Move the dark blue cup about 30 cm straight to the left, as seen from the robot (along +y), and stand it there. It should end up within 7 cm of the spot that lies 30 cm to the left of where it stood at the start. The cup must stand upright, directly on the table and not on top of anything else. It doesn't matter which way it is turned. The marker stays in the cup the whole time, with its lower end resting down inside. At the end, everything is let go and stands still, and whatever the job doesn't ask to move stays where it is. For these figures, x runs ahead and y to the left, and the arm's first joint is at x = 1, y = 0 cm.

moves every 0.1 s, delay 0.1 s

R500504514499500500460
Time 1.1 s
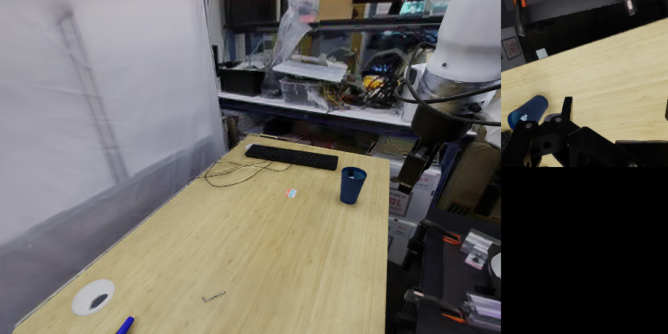C531 R580571351511597521430523433087e685474307

R501508527498499500460
R500511541497499501460
R500514551497499501463
R500515554498499500473
R500512542498499500482
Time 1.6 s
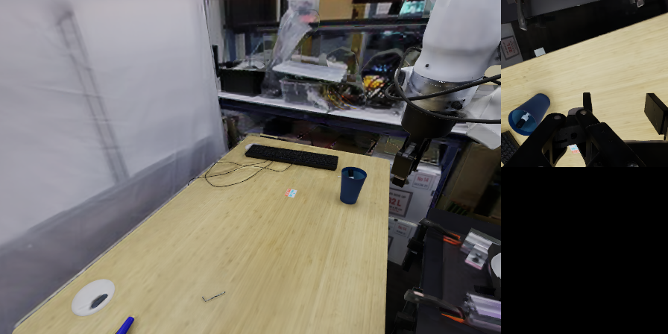C531 R580574360511598519429521432050e682472308

R499512541499498500492
R499512543499498500500
R499513549499498500500
R500511541
R499512542498498500500
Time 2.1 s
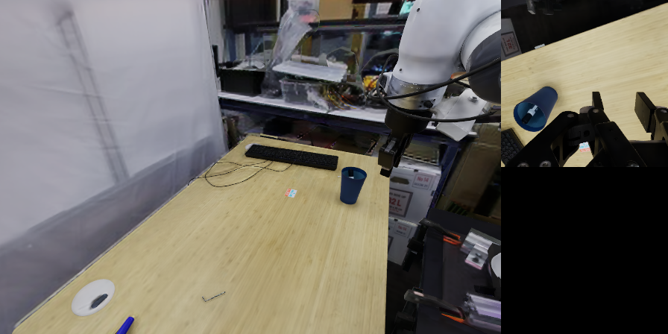C531 R581579375510598517429519432037e673468311

R498512544
R497512550498498500500
R497510542
R496512543
R496513545498498500500
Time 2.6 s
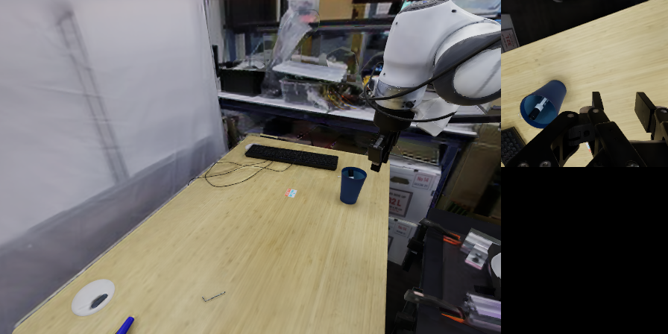C531 R582584388510598514430517431037e664465317

R496515550
R497512543
R497514544498498500500
R497516546
R498518551498498500500
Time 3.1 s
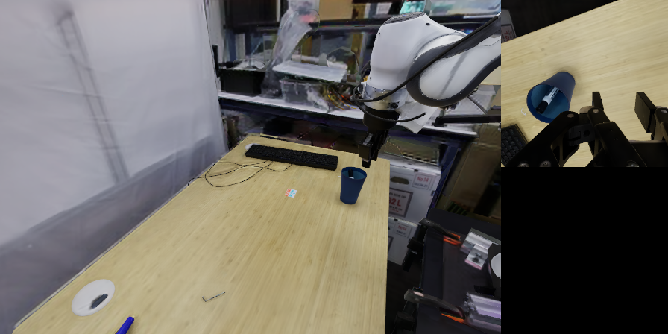C531 R582589402509599512430514430037e654462328

R498516543
R498519543
R497521542499498500500
R498521542
R499520540499498500500
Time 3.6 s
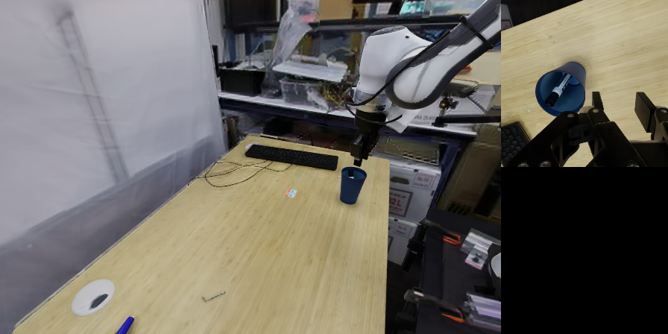C531 R582595414508599510430513429037e646462338

R499514532
R499514526
R498513521500498500500
R499512519
R500511518
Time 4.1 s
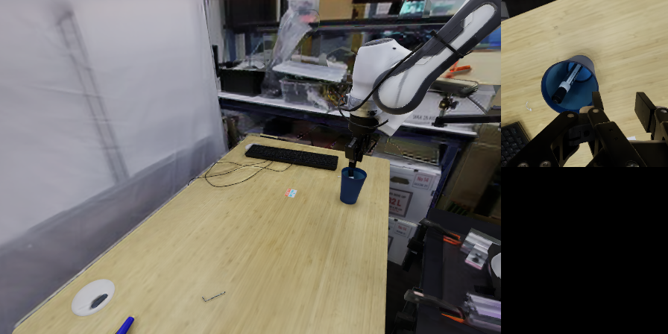C531 R582602421508599508431511429037e640463347

R500510517
R501509517500498500500
R501508516
R501507516
R500506515
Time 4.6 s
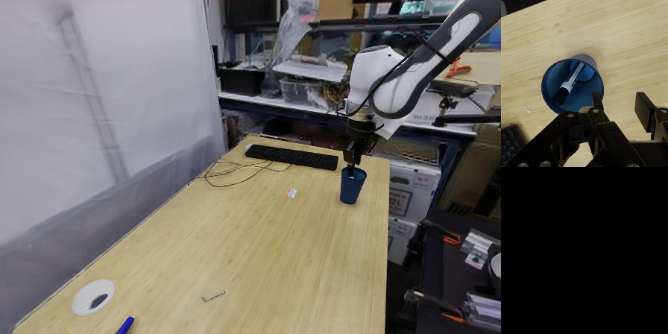C531 R583606423508599507431510428037e638465351

R499504513
R499502511
R500500510
R500499510
R500498510
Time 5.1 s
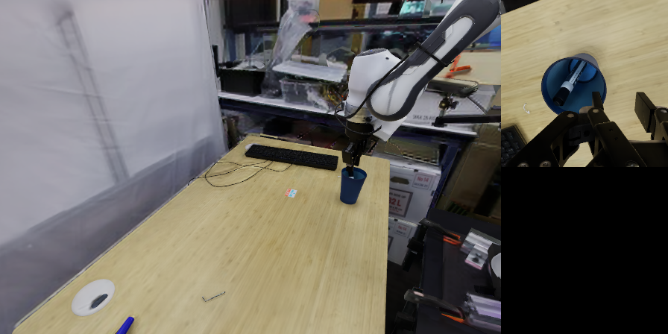C531 R582607424508599506431510428038e636465353

R500498510
R501499509
R501500506
R501500503
hold
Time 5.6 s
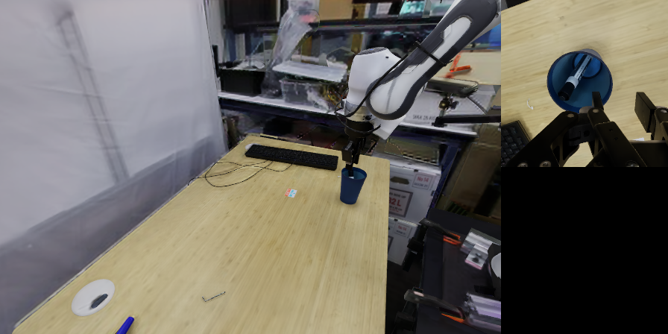C531 R583607427508599507432511428037e636465353

hold
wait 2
R500511499
R501523499
R502537500
R504547500
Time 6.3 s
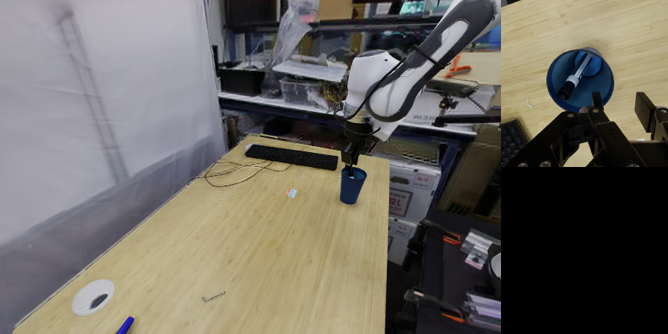C531 R582609427508599508433511427038e635466355

R504544500
R504538499
R502526499
R500516500
R499508501
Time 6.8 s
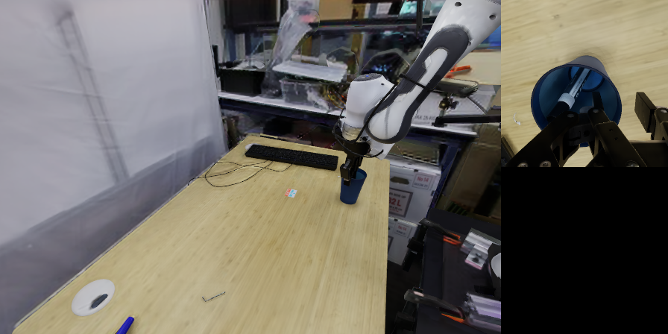C531 R584623427508599507434510426038e629471364

R499503502
R499501501501502500462
R499500501501502500462
R500500500500502500465
R500500500500503500475
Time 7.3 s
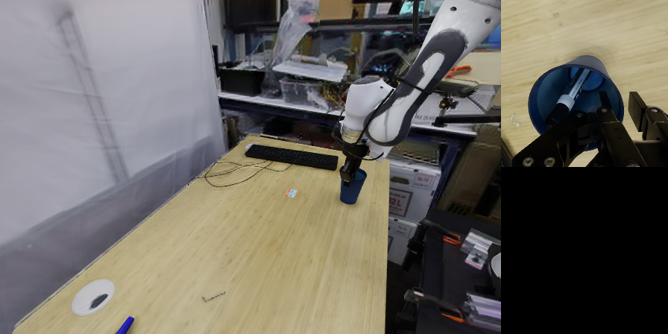C531 R584625428508599507434511426020e628472365

R500500499500502500485
R500500499500502500494
hold
hold
hold
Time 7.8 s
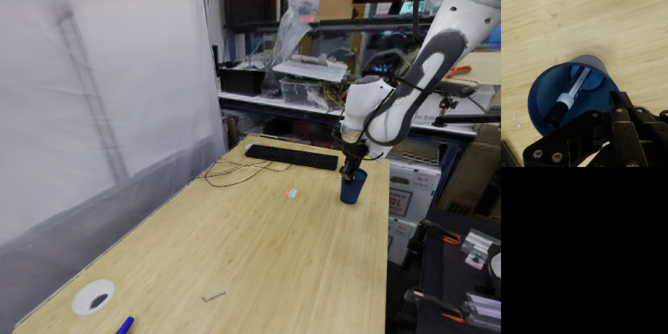C531 R583625428508599507432511427003e628472365

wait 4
R500494499
R500487499
R498475497
R497463494
R497466493
R498472492
R500482492
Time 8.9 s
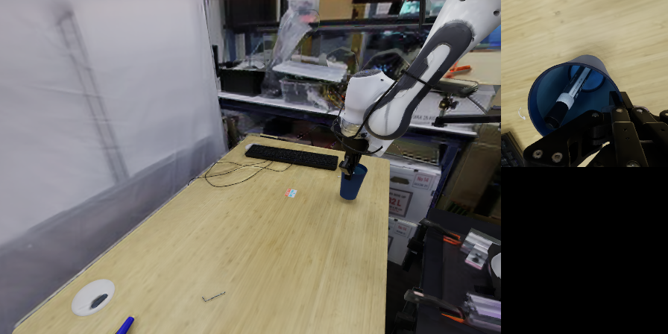C531 R582619428508599509432512428003e630470362

R502490492
R503494491
R503494491
R502494493
R502494495
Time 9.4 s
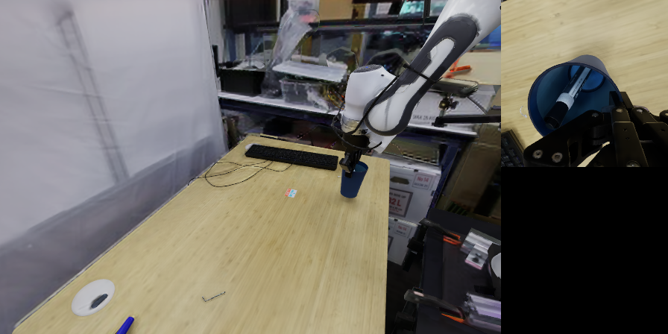C531 R582617427508599508431511428003e631469360

R501495497
R501498499
hold
hold
R500502501
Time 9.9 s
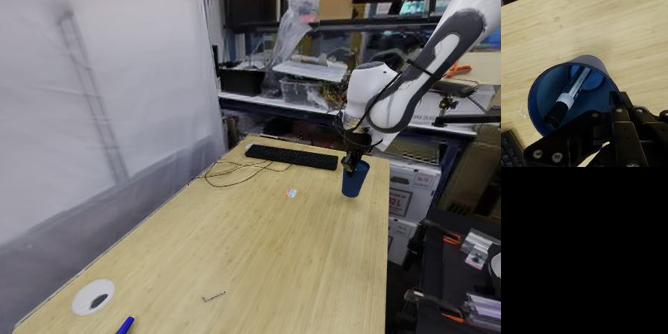C531 R583615426508599507432511427003e633468358

R499501502
R499501502
R499501502
R499501502
R499501502
R499501502
R499501502
R499501502
R499501502
R499501502
R499501502
R499501502
R500501501
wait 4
R494500492
R488500483
R480500470
R474500460
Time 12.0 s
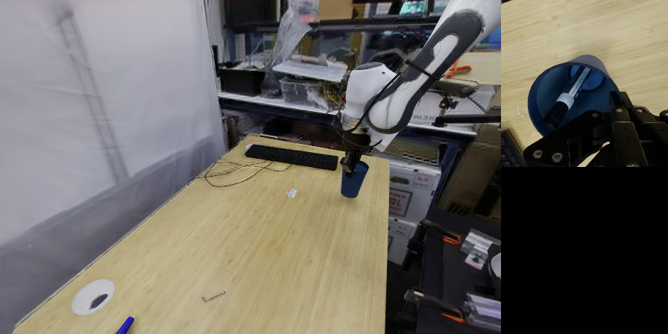C531 R581615425508599507433510427003e632468358

R477500460
R478499458
R480497457
R481496457
R480495454
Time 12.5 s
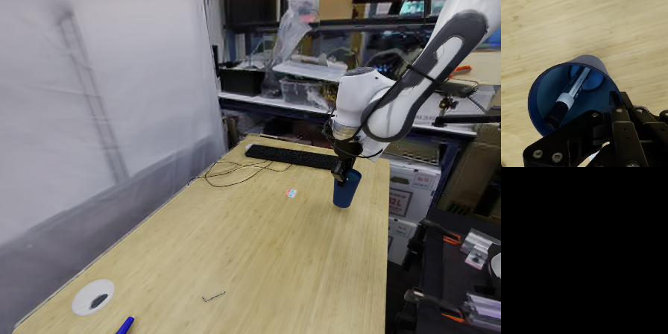C531 R571617412507600506433509426003e630468356

R480494453
R481493454
R481493454
R482493455
R483493457
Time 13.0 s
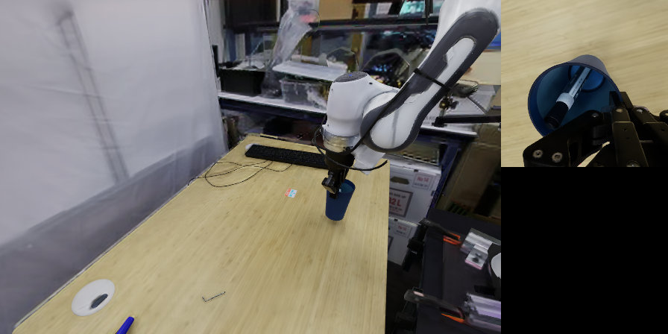C531 R560617397507600506433509426003e627468353

R482494457
R480494457
R480494459
R478496459
R477498460
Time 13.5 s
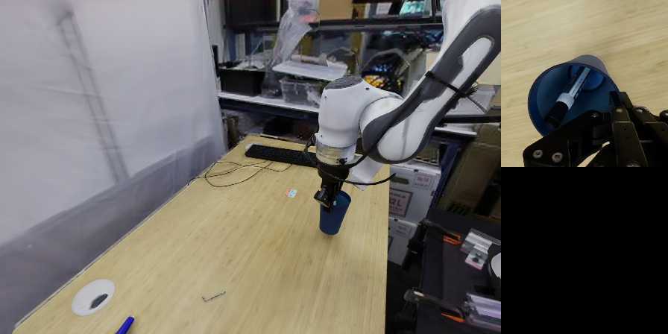C531 R552616382507600506433509426003e625468349

R478501462
R484502473
R488508479
R491512485
R492515486
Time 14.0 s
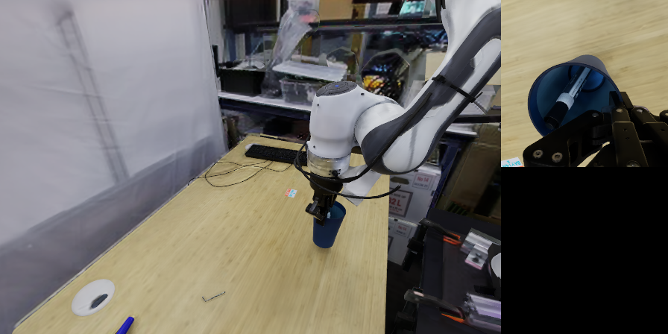C531 R544616370506600506432508427003e622469348

R492515487
R492513488
R493512491
R494511494
R496511496
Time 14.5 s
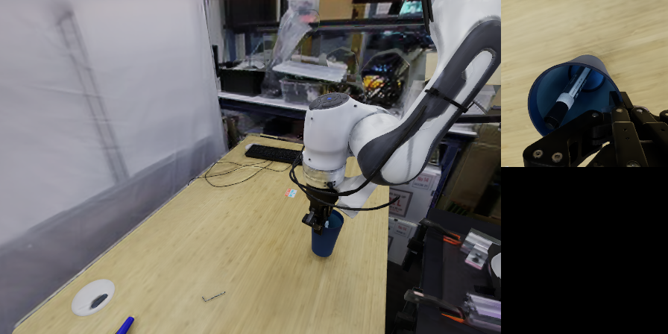C531 R543621366509599505432510427003e618471349

R496511497
R496512498
R496509498
R496506499
R496503499502500502497
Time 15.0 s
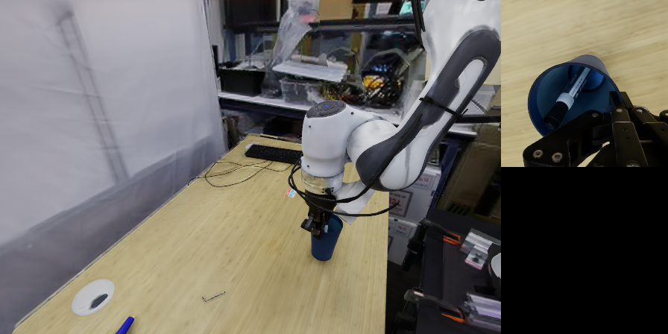C531 R543624366509599505432510427003e615472351

R496502499503500502497
R497501499503500502497
R497501499503500502497
R499501498
R500501498
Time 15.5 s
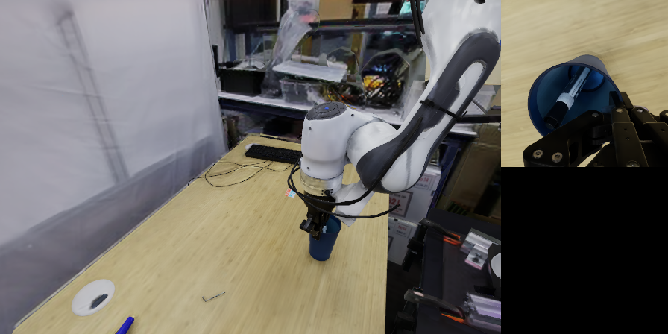C531 R541624366508599507432511427003e615473351

R502501499
R503501500
R503501500
R503500500
R503500500499500500535
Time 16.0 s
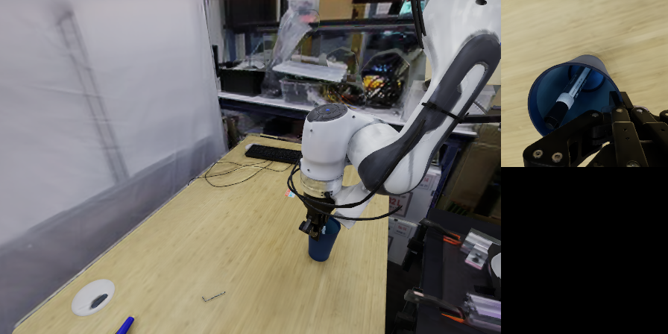C531 R541625365508599508432511427003e614473350

R503500500499500500535
R503499500499500500534
R502498500500500499530
R500487499500500500521
R498476499500500500511
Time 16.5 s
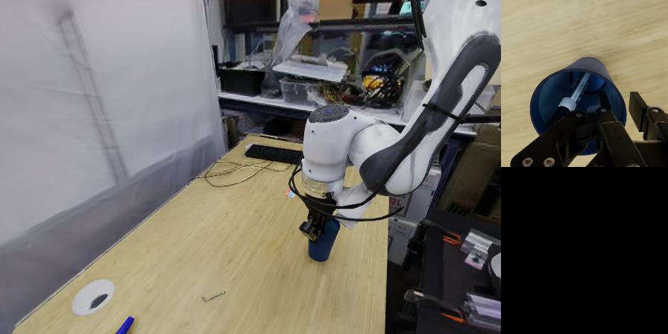C531 R542625365508599508432511427031e615472350

R497460498
R498447495
R501445494
R502447495
R504463496499499497500
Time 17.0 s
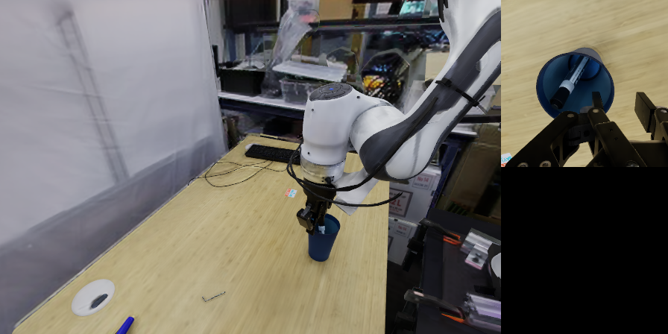C531 R539614365505600508431510428037e621469346

R506478497499499497500
R506489497498499497500
R506495497498499497500
R506496497498499497500
R505496497498499497500
